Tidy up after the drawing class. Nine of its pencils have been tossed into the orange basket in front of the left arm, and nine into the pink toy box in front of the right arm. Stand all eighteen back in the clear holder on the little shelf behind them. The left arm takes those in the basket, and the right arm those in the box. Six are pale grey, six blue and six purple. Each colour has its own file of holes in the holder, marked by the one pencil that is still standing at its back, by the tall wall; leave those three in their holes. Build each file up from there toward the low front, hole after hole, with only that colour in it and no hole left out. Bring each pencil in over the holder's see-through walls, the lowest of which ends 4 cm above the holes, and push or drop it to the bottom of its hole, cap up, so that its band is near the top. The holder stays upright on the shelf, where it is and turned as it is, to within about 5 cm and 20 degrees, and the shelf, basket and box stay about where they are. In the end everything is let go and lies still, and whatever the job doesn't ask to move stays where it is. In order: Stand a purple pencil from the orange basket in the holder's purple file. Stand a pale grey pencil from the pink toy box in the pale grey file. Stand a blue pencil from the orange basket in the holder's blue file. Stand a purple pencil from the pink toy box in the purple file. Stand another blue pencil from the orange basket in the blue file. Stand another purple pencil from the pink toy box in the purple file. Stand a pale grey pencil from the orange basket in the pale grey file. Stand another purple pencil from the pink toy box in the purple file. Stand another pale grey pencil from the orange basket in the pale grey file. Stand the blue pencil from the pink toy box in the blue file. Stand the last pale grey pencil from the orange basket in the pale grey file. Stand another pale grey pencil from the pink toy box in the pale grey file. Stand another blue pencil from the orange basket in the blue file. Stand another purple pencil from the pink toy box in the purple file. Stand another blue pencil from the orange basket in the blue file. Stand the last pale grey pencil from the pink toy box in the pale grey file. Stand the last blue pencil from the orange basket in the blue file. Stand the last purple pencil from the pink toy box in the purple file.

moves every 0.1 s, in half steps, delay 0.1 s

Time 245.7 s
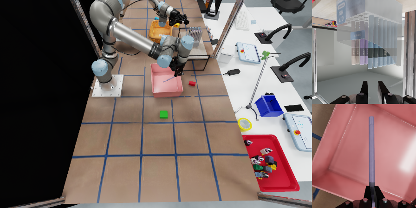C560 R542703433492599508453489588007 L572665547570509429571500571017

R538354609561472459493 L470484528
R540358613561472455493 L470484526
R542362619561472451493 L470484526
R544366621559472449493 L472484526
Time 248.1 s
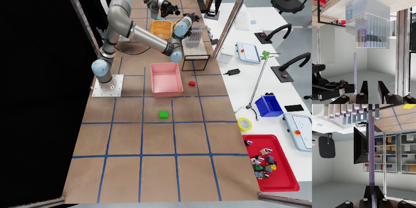C560 R576639529544516589410499544007 L553656565570509429571500571017

R502498514
R500498508
R500498506
R498500504
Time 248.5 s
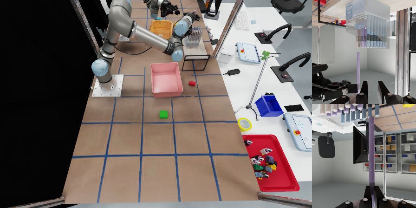C560 R577639531543516589410499544007 L553656565570509429571500571017

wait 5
R500504498
R500506498
R500524498
R500540498
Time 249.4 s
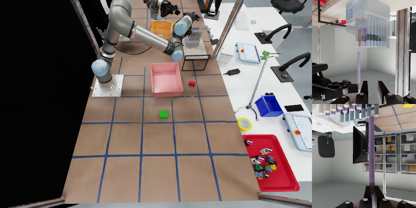C560 R577639531543516589410500544007 L552656565570509429571500571017

R502570496
R504594496
R506612494
R510622492
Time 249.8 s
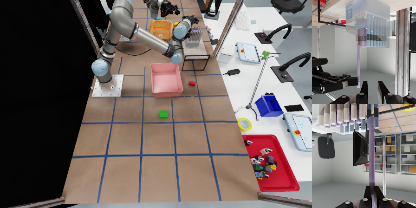C560 R577646531543516589410500544007 L552656565570509429571500571017

R508614492
R508602492
R506576494
R504554496
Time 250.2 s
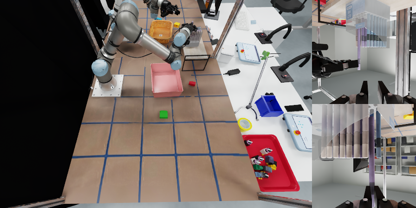C560 R578660530543516589410500544007 L552656565570509429571500571017

R502532496
R502518498
R502508498
R502504498
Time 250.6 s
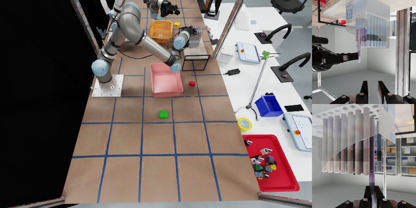C560 R578665530543516589410500544007 L552656565570509429571500571017

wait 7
R500500502
R500502502
R500504502
R500506502
R500506502
R500506502
R500508502
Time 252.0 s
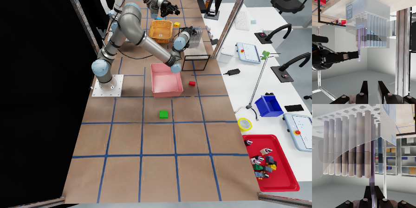C560 R578666530543516589410500544007 L552656565570509429571500571017

R500508502
R500508502
R500506502
R500506502
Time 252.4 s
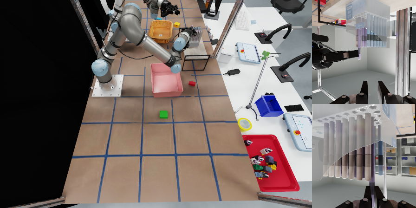C560 R578667530543516589410500544007 L552656565570509429571500571017

R500506502
R498506502
R498504500
hold
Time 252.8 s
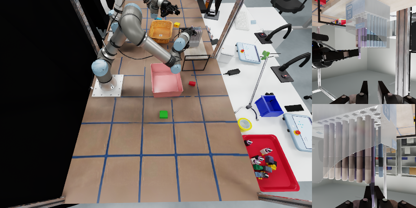C560 R578668530543516589410500544007 L552656565570509429571500571017

hold
hold
R500502500500500500514
R500500500500500500511
R500500500500500500511
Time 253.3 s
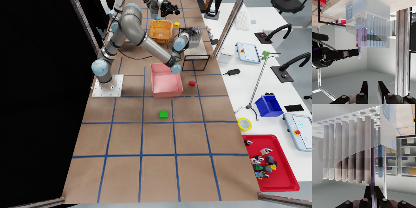C560 R578668530543516589410500544007 L552656565570509429571500571017

R500500500500500500511
R498498496500500500508
R496496492
R486486472
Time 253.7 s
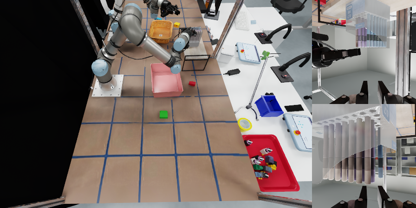C560 R578668530543516589410500544018 L552656565570509429571500571017

R477476452
R459458419
R446444391
R436434369
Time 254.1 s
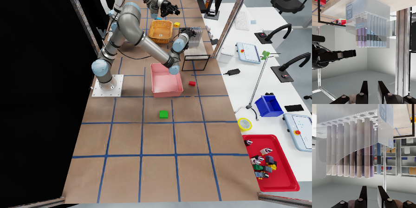C560 R576666525543516589410500544018 L552656565570509429571500571017

R428428357
R432434367
R438440381
R455456413
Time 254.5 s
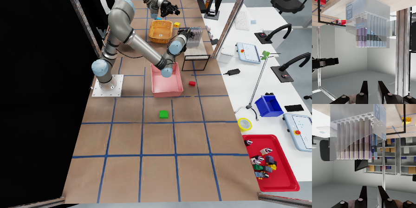C560 R568658509543516589410500544018 L552656565570509429571500571017

R467468438
R481478462
R490486480
R494490490
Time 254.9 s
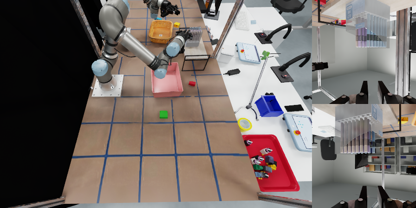C560 R563654500543516589410500544018 L552656565570509429571500571017

R496494494
R498496496
R498496498
hold
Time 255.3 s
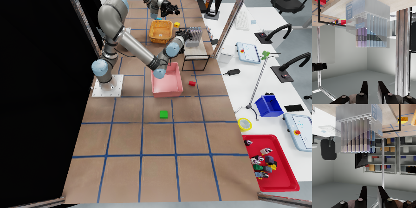C560 R563654499543516589410500544018 L552656565570509429571500571017

hold
hold
hold
hold
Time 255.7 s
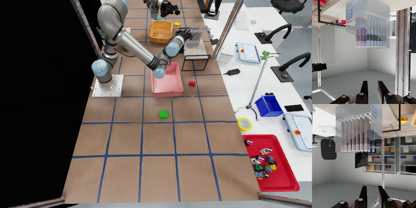C560 R563653499543516589410500544018 L552656565570509429571500571017

hold
hold
hold
hold
